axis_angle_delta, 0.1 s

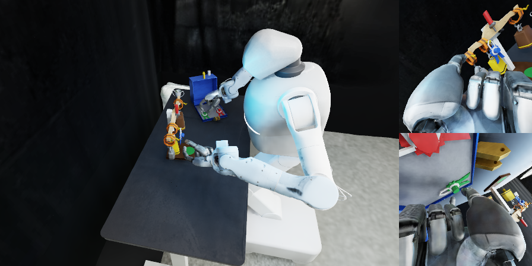R 388 -311 42, 30 40 -87, -80 60 0, 27, tips -54 -75 197, -49 -108 197, -27 -76 98, -7 -80 92, 11 -87 83. L 431 220 248, 68 -69 25, 19 -17 -97, 38, tips -50 73 198, -49 120 198, -22 76 100, -3 78 94, 16 85 83. Camera 309 932 973, 7 -74 -67, -100 -10 0

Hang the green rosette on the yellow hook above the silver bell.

right position: 0.1 0.2 -0.6; rotation: 0.46 0.18 0.87 0.1; gripper: 3.0; thumb: 0.0 -0.1 0.0; index: 0.0 0.1 0.0
left position: 0.0 0.0 0.0; rotation: -0.39 -0.53 -0.75 0.1; gripper: 4.1; thumb: 0.0 0.0 0.0; index: 0.0 0.0 0.0; little: 0.0 0.0 0.0
